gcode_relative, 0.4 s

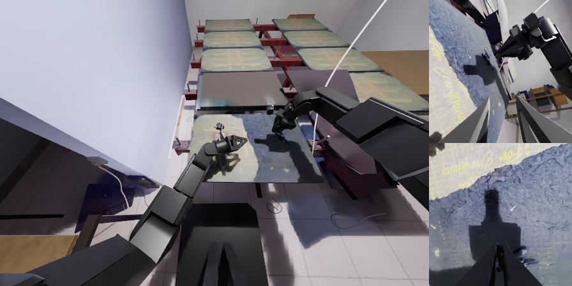R 586 -280 76, -10 30 -95, 97 -17 -16, 7. L 504 -102 107, 34 -93 -15, -33 -26 91, 33. Base. Camera 217 23 573, 52 1 -86, -1 -100 -2

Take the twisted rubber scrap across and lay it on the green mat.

T1 G91 G1 X3.2 Y26.5 Z18.3 A10.8 B6.9 C-9.9 S1.5
T2 G91 G1 X1.8 Y-4.6 Z2.8 A-0.3 B0.0 C-0.1 S33.5
